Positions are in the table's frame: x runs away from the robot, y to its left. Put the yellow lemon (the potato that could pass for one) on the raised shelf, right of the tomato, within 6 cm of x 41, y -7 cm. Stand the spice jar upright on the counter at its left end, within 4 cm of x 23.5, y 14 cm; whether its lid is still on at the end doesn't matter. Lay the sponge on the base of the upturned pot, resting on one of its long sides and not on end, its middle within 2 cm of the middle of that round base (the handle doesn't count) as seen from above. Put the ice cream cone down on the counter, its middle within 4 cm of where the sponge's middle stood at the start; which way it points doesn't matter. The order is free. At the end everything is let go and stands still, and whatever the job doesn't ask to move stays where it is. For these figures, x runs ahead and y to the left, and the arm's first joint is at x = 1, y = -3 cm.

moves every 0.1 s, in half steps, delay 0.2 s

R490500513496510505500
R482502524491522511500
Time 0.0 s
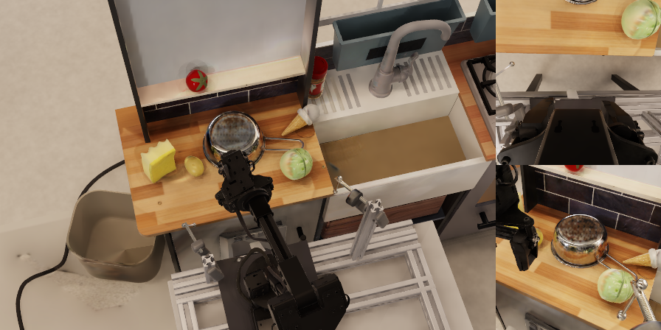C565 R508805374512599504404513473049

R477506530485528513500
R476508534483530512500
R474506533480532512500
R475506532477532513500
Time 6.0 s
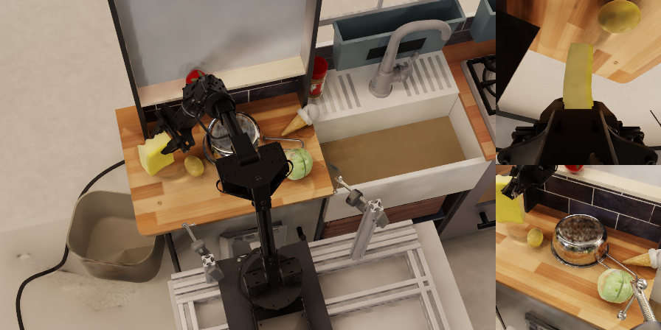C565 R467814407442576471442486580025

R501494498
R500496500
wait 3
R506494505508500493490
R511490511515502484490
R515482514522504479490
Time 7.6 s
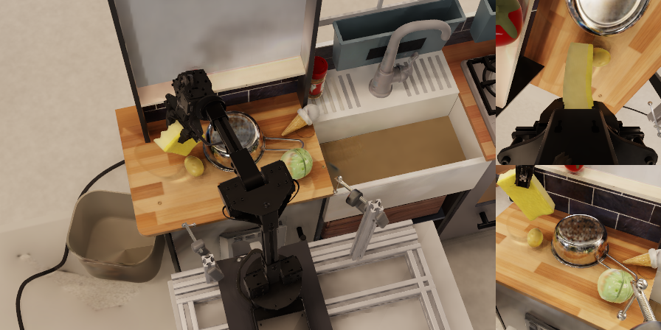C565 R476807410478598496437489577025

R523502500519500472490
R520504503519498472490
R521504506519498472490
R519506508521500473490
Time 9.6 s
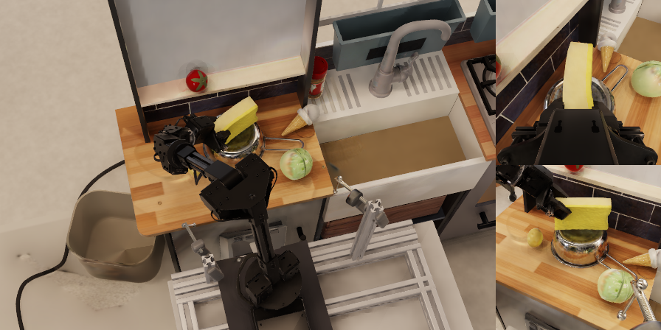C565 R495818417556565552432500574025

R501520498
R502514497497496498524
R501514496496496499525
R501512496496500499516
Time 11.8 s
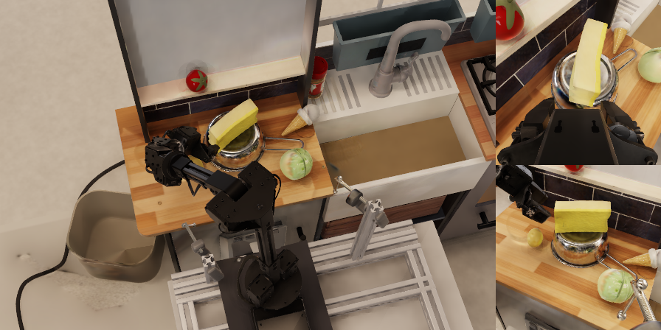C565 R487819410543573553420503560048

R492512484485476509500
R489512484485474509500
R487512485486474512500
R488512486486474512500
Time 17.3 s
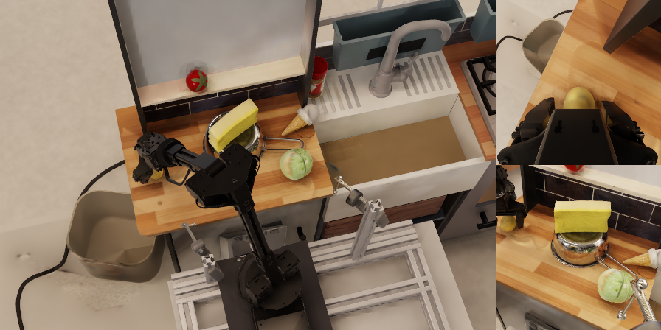C565 R461840406485597518424500435048

R499500502502500501483
R499500502502500501489
R499500502502500501489
R499500502502500501489
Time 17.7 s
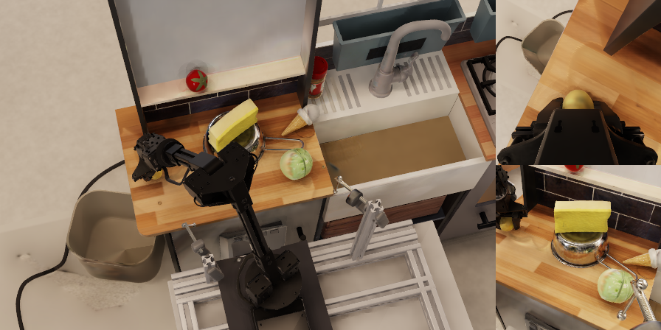C565 R461841406485597518424500435029

R500472497
R501446496
R500444500500500500490
R498454503
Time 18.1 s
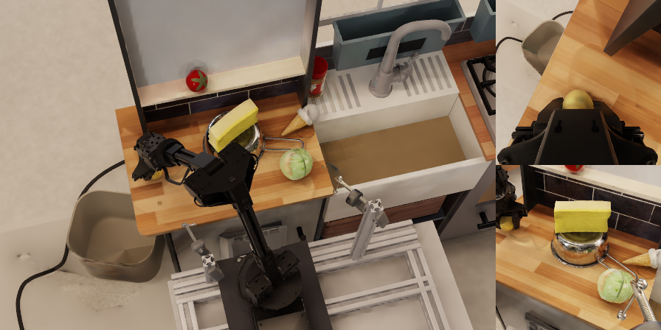C565 R461839406485597518424500435029

R500476500
R499488502
R499490502
R502492501
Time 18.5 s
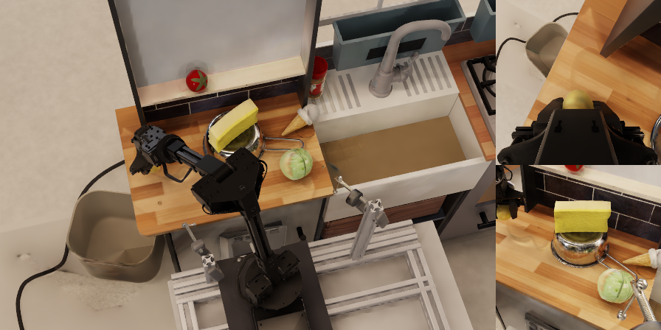C565 R460833406485597518424500435029

R499492502
R499492502
R499494502
hold
hold
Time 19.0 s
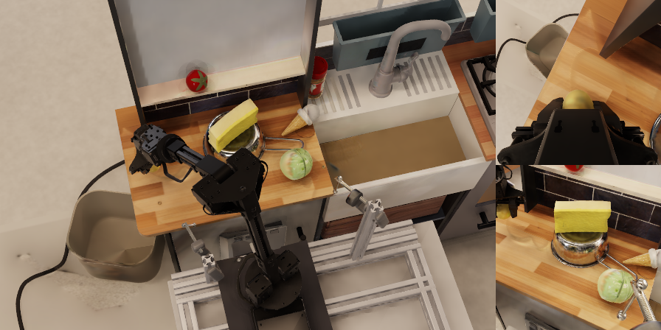C565 R460832406484597519424500435029

hold
R524484498500502497490
R547468498501506496490
R561446507504516501490
R564434509505518504490
R564422519508520506490
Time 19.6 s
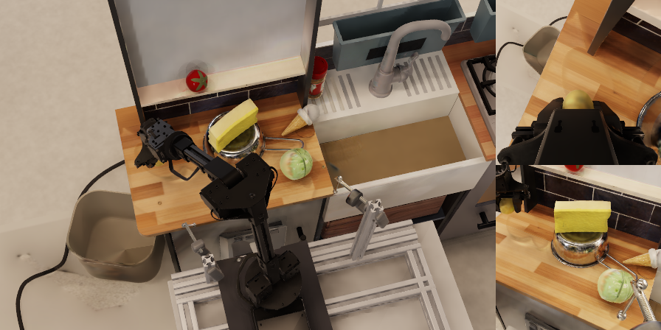C565 R465826407485597521421501439029

R560416527509520507490
R564428535508520506490
R568438543509520505490
R562464548506518502490
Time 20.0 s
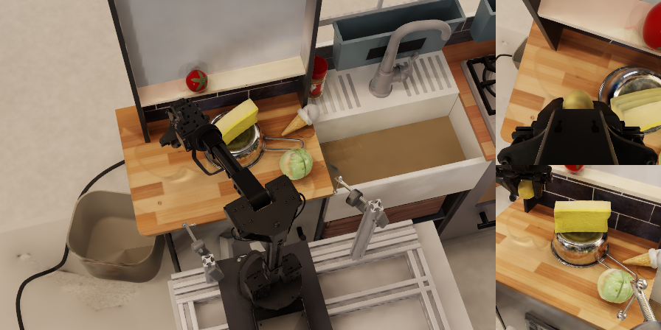C565 R479811411486595527413501451029

R552482551503516502490
R543494546500514503490
R542502550500514503490
R543506556499512502490
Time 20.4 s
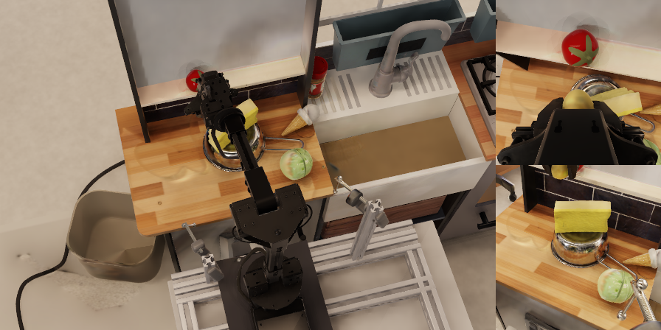C565 R491802421487593534407501462029

R541506555500512500490
R538508555503512502490
R534510554505510504490
R532512550504510501490
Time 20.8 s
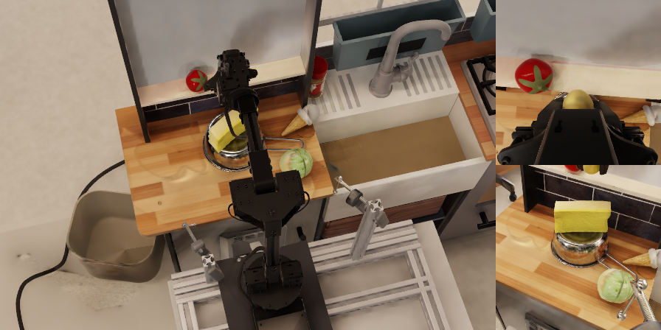C565 R499801432489592537404501471029

R521512532502508501490
R508524516
R502534507497502500490
R500538500494500501490
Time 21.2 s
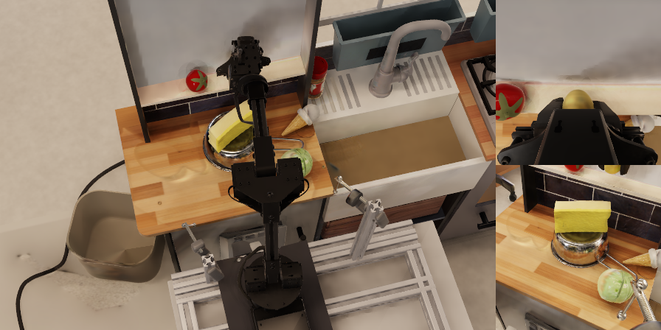C565 R505802439491592539403500476029

R500532500
R501528498496500499490
R502526501
R500524503
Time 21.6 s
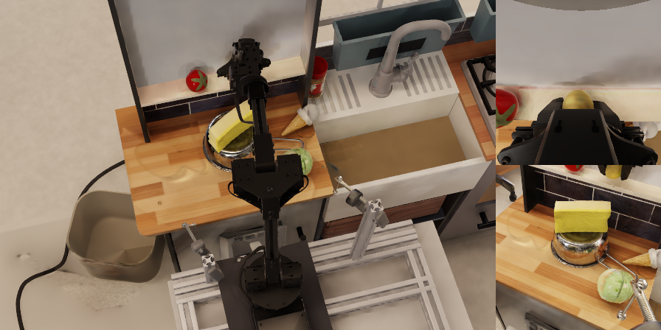C565 R505805440490591539403500477029

R500522500497500500520
R501516498497500500520
R500512500497500500513
R500512500
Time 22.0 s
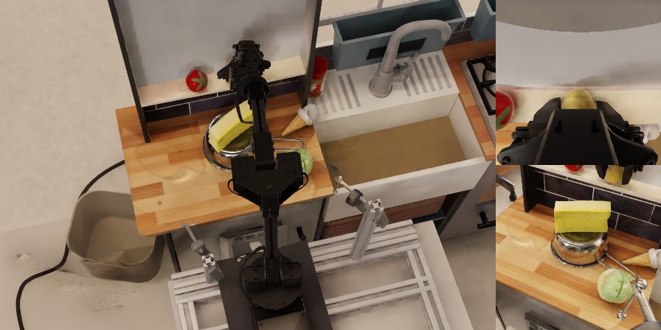C565 R505807441490592539403500477041

R500512500
R500508500
R500508500
R500500503
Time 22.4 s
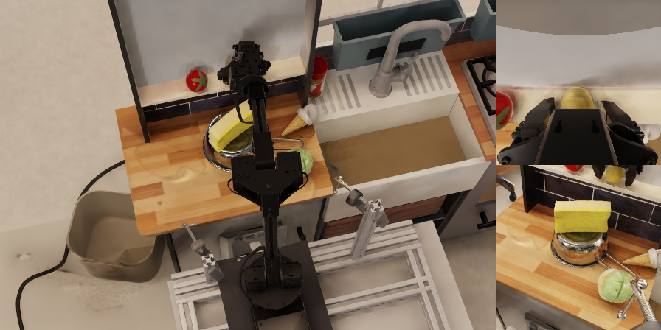C565 R505808441490592539403500477047

R500494503503500500500
R499494504
R500496503
hold
hold
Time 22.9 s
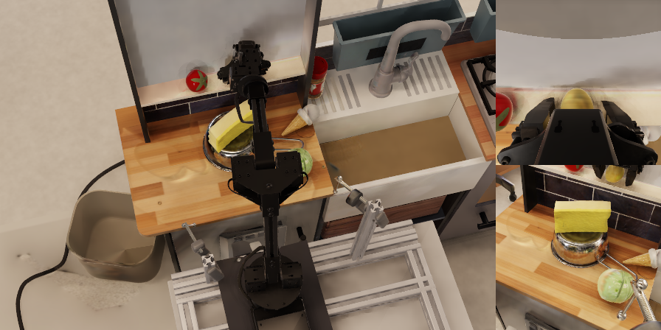C565 R505808441490591539403500477047

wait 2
R510468487498504499500
R517438475498506499500
R537444468497520500500
R556452470500532500500
R542476479498522499500
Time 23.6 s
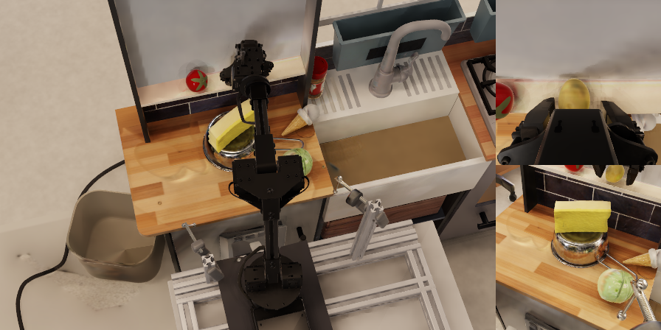C565 R507804438492593537402499480047

R539478479500522500494
R551482474496530502494
R556488477499536502500
R548500484501538498500
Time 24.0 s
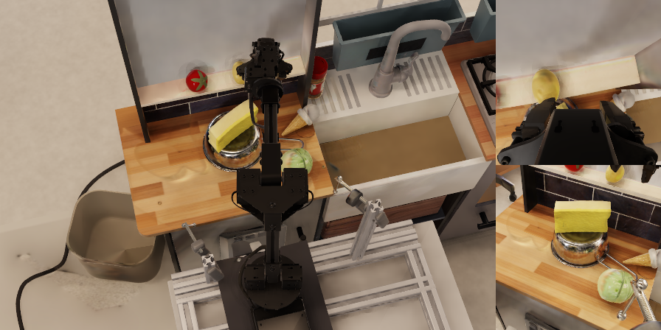C565 R517799435498593537400499498044

R534524486498534499500
R528538484494534501500
R517550488494534501500
R509556492494532501500
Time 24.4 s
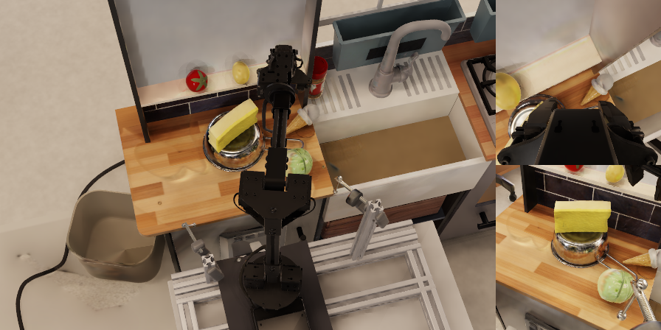C565 R526802431507594533403499525042

R506568492493532502500
R505568494494530501500
R502542494496518499500
R502536497496514499500
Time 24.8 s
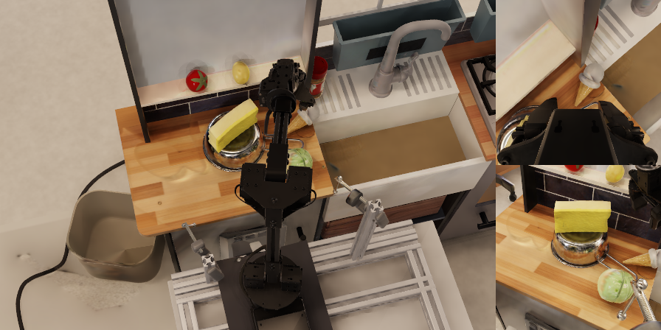C565 R529813429515595528413499550042

R501538498497518500500
R501540496496516502500
R498530496497512500500
R501522498498508499500
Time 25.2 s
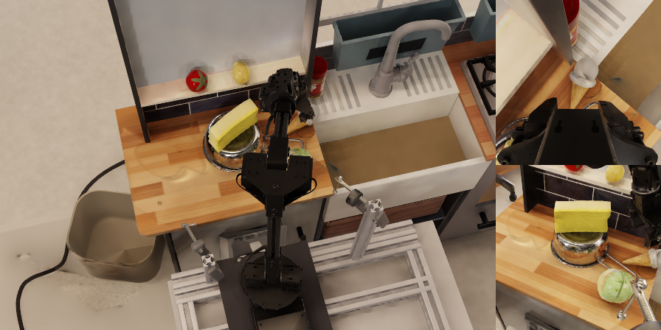C565 R531822429518596523421500561042

R500520500
R502516501500504500500
R503514500
R504514498500504500500
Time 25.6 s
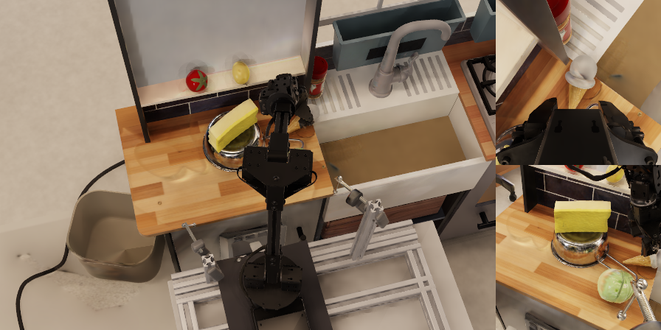C565 R531826429519596521424500565042

R504514498
R503512500498504499500
R500506500
hold
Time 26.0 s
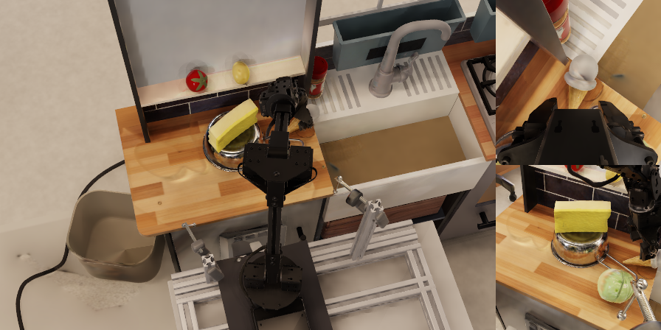C565 R531829429519596521425500566042

hold
hold
R504516505
R504536508
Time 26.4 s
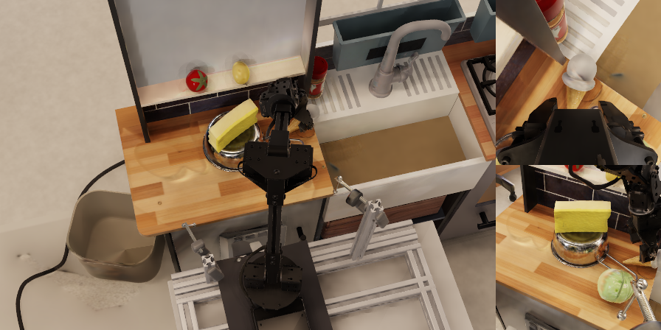C565 R532830429519596520426501567042

R506538518503500500500
R508528526507500501500
R506522518
R507518511
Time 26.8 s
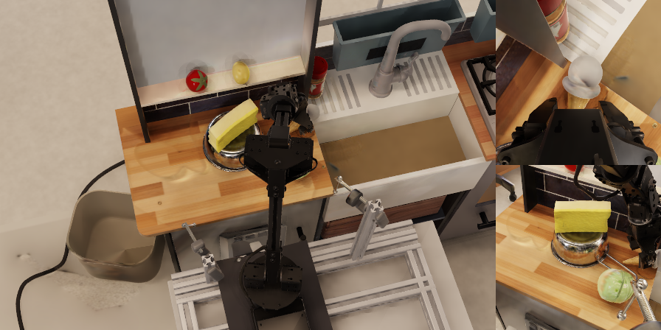C565 R532837431519596521426501567042

R506510505500500500467
R503502502500500500467
R503498502500500500481
R500498503501500498485
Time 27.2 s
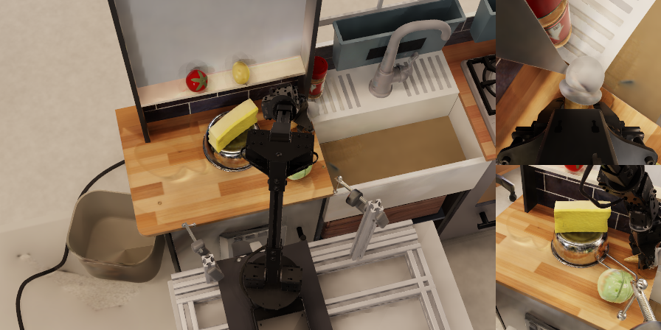C565 R533840432519596521427500568027

R499498502500500500485
R499498504500498500485
R489478489497498500490
R474460472493496502490
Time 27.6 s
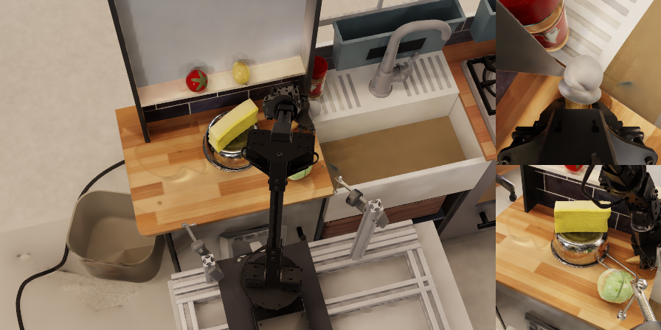C565 R534840432520596521427500568026

R481458475
R493462487
R499480492
R498492496
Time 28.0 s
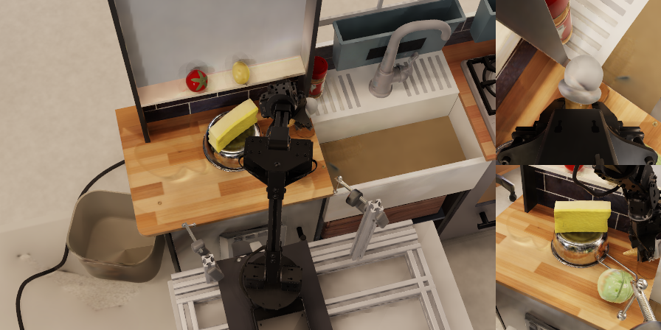C565 R531834430519596521426500567026

R498496496
R498496496
R499498494
R498496496
R500496497
hold
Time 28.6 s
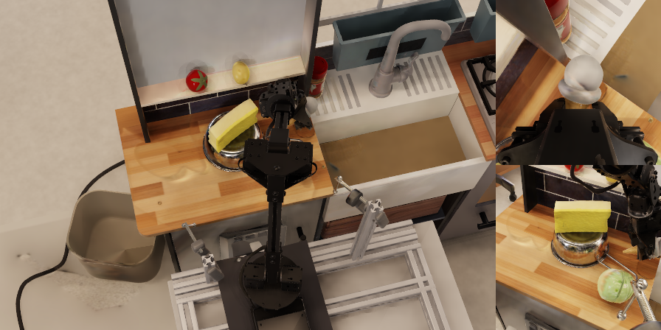C565 R531832430519596521426500567026

hold
hold
R497472488
R494444475500496500490
R487416467503494500490
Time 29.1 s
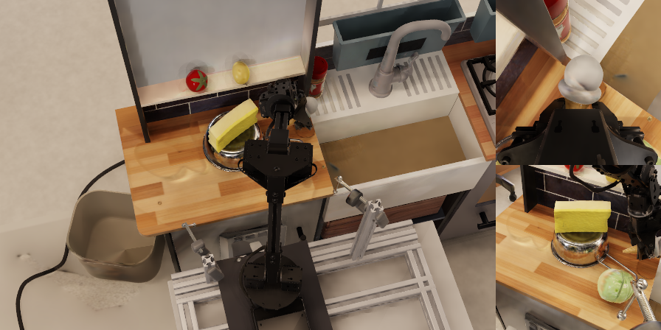C565 R531831429519596520426500567026

R485404458504494498490
R468406457506494499490
R452412455506494499490
R441440462504492498490
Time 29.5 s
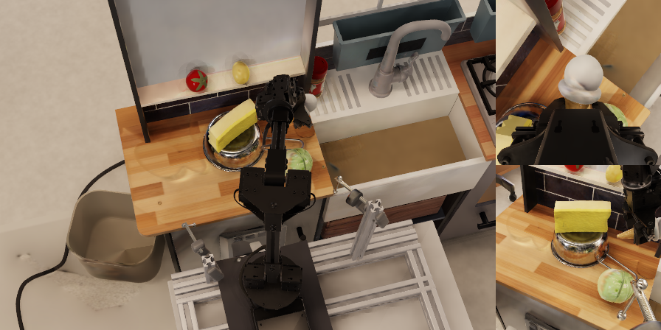C565 R529814421519596521423501564026

R441462472505492496490
R442474473504492495490
R440484476502492497490
R435492480504492498490
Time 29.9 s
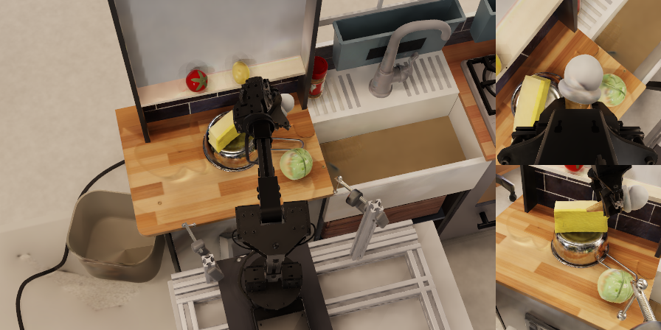C565 R516803413518595524420500560026

R432498480502490497490
R459500488501494498490
R459500494503494500490
R442500493504494498490
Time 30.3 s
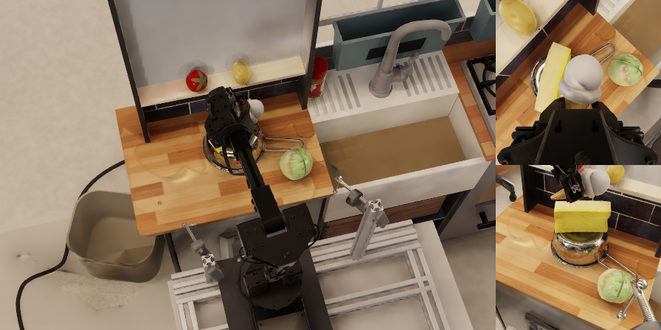C565 R503801409517595527416500554026

R429500490504492498490
R452500496504494498490
R454510497501494498490
R440516496503494500490
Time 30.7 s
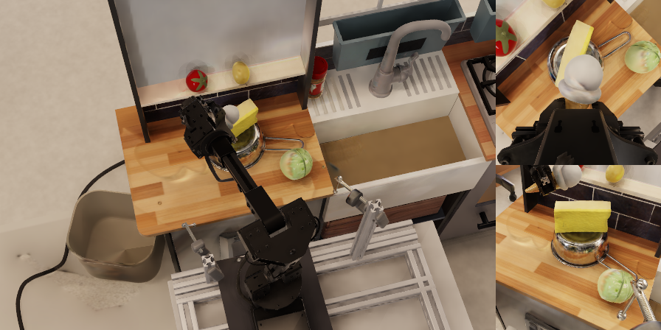C565 R493801406516594529414499551026

R428520495506490499490
R450514496504492498490
R456526498501492498490
R449542501503492500490
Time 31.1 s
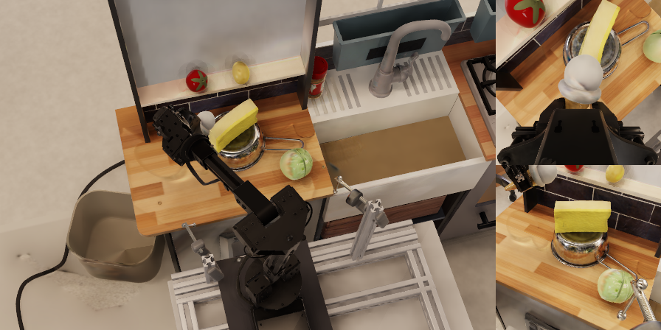C565 R482804404516594531412499548026

R441552497501488498490
R461534498501492498490
R479544501501494496490
R481560505501492496490
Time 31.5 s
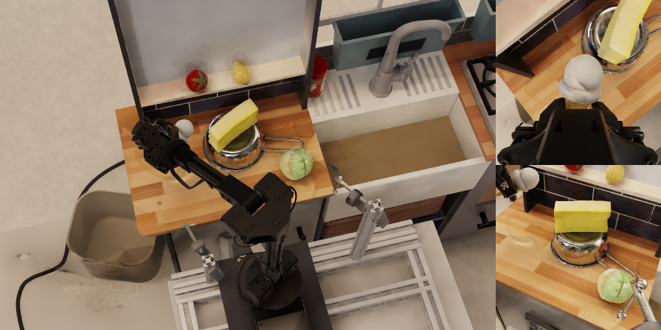C565 R473811403514593533409499542026

R479576501498492496490
R486558499498494496490
R487556500498494496490
R485562503501494498490
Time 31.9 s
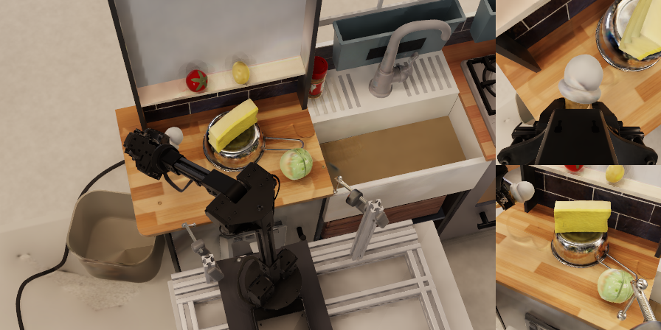C565 R468821404513593535407499538026

R489564501501496496490
R490552500500496497490
R493532499
R498526499
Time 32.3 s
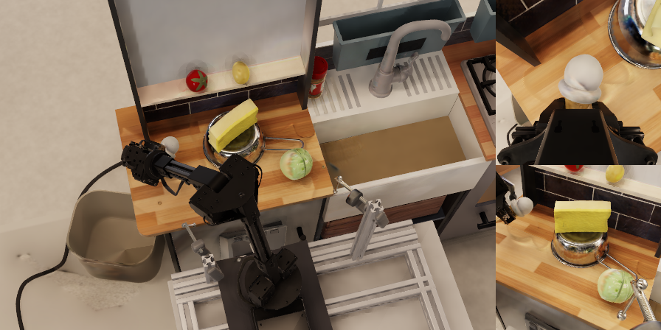C565 R465831405513592536406500535026

R499528502
R501530498
R500526500
R498522499
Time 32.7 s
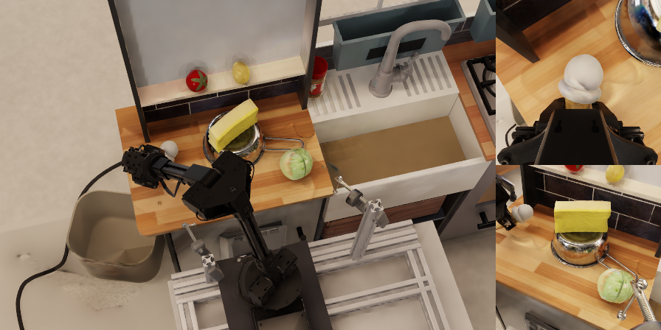C565 R465836405513592536406500534025

R498518499
R500518497
R500520500
R498518499
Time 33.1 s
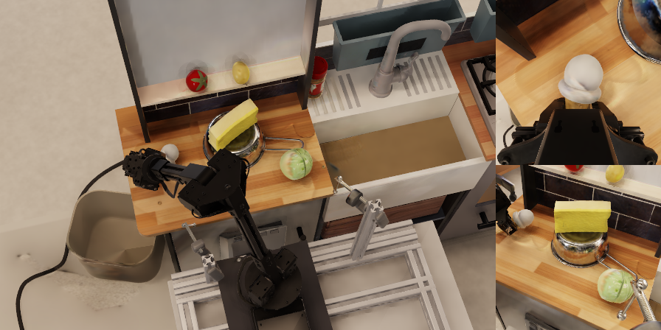C565 R465839405513592536406500534025

R501514498498500499517
R500514497497498498517
R500512497497498498512
R500508500
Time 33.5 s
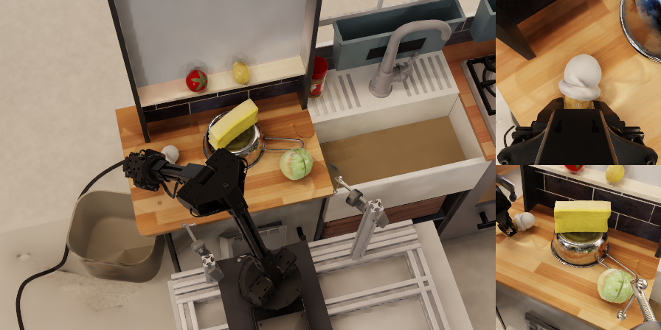C565 R465840405513592536406500534035

R498506499
R498504499
hold
R499500502
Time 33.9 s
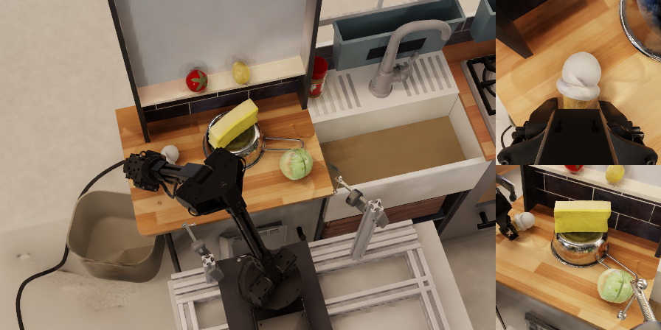C565 R465841405513593536406501534041

R499496502
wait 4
R501470486
R504442472498504499500
R528424464501516508500
R558422461502528517500
R575426462501532518508
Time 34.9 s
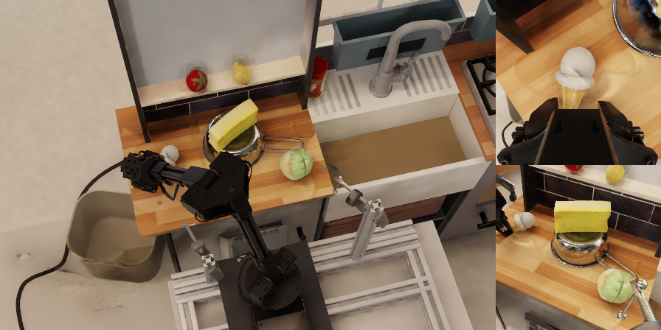C565 R466835401513593534407500536041

R579430467504530518508
R576448483504528518500
R571464497502528517500
R559476503501524511500
